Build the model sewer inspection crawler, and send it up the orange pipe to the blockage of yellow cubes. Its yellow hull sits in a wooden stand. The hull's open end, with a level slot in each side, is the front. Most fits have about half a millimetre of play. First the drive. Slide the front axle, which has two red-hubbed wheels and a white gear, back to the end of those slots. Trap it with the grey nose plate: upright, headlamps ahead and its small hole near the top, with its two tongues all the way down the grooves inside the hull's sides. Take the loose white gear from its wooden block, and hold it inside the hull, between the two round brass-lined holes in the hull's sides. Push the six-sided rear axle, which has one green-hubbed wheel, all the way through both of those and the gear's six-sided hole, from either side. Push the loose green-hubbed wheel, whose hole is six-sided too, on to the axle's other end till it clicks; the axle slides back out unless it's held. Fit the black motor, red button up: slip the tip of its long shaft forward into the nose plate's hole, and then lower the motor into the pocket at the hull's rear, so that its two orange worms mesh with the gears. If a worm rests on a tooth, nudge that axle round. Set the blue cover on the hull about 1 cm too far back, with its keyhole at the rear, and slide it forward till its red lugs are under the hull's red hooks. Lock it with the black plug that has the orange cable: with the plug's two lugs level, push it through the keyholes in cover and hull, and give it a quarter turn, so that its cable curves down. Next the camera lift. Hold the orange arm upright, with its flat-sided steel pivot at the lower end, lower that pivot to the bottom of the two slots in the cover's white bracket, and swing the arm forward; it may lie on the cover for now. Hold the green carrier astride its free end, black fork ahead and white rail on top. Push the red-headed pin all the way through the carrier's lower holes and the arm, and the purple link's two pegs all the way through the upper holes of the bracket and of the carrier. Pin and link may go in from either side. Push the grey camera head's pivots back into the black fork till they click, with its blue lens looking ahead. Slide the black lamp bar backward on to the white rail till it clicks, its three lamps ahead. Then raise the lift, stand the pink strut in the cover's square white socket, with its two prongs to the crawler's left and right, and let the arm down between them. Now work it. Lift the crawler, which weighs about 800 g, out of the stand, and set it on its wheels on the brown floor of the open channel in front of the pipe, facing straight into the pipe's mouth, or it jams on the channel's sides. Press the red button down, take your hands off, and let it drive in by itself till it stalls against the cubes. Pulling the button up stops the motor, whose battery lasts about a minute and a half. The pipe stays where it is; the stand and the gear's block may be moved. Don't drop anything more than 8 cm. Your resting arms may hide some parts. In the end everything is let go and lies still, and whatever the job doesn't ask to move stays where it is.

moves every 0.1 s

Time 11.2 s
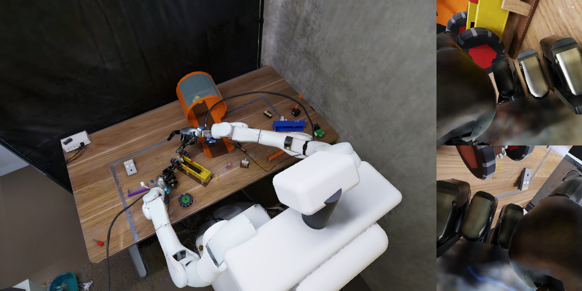C556 R447775429422527444549471417094e593733404 L448795414569505572468591524069e474750284

L506501496
L507501496
L506500495
L506500496
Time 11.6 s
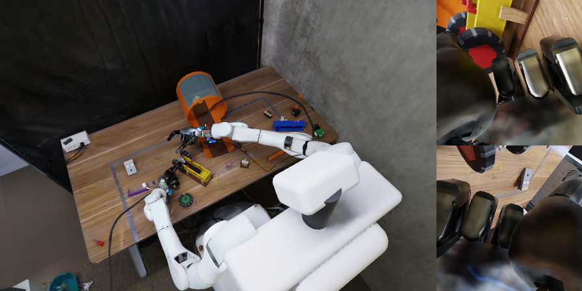C556 R447775429422527444549471417094e593733404 L450795413569505572468592524069e475750282

L506501496
L506501496
L506500496
L504500497
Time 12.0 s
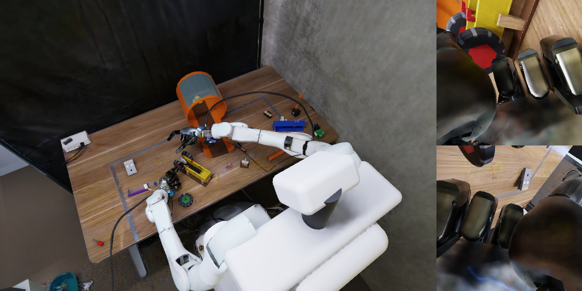C556 R447775429422527444549471417094e593733404 L452795412569505572468592524069e476751280

L503501498
L503501498
L502500499
L502500499
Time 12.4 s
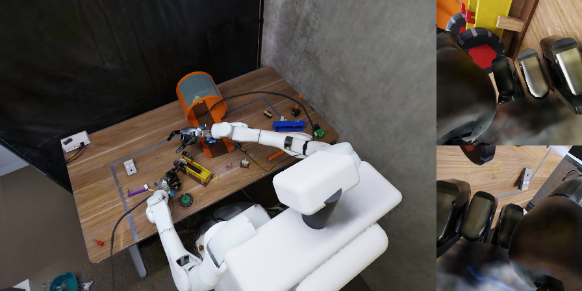C556 R447775429422527444549471417094e593733404 L452795411569505572468591524069e477751280

L502501499
L502501499
L502501499
L502501500
L502501500
L502501500
hold
hold
hold
L500500500
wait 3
L500500500500500500526
L500500500500500500526
L500500500500500500520
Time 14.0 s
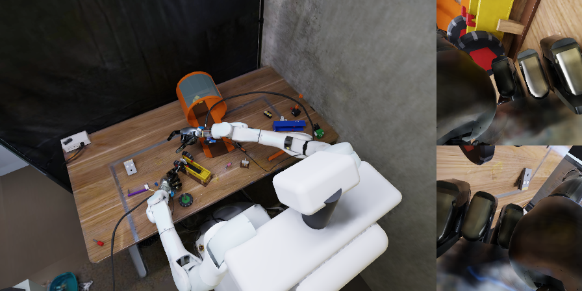C556 R447775429422527444549471417094e593733404 L453795411569505572468592524088e477751280

L497500500
L497500500
L497500500
L497500500
L498500500
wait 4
L484492507
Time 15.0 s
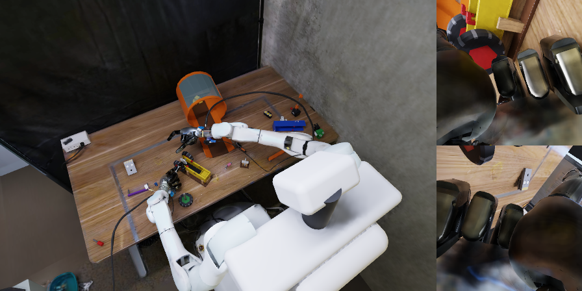C556 R447775429422527444549471417094e593733404 L452795411569505572468592524089e477751280

L469485514
L454474516495499507476
L449471515490498513476
L451471511486497519490
